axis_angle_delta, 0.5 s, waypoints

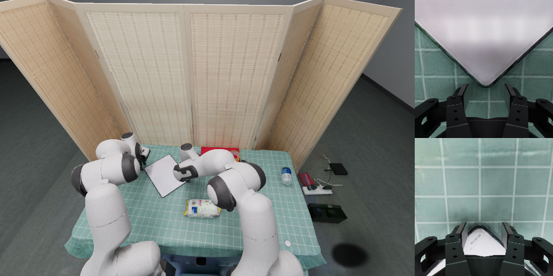R 534 113 33, -2 2 -100, -100 5 2, 44. L 607 471 34, 0 -2 -100, -100 3 0, 44. Camera -61 -51 1063, 69 4 -72, 7 -100 0

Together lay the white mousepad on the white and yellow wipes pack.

right position: 0.6 0.0 -2.1; rotation: -0.75 -0.63 0.18 1.7; gripper: 4.4
left position: 0.1 0.8 -2.1; rotation: 0.70 0.20 -0.68 1.0; gripper: 4.4
